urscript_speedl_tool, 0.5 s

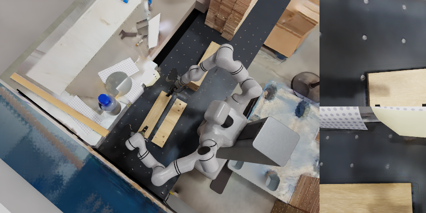R 73 1227 415, -40 91 -7, 42 25 87, 62. L -106 1224 122, 7 97 25, 52 -25 82, 62. Camera 1306, 0 97 24, 100 0 0

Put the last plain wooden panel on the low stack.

speedl(in_tool([0.001, -0.012, 0.013, 0.00, 0.00, 0.00]), a=5) # right
rq_move(0) # right
speedl(in_tool([0.004, -0.017, 0.004, 0.00, 0.00, 0.00]), a=5) # left
rq_move(0) # left
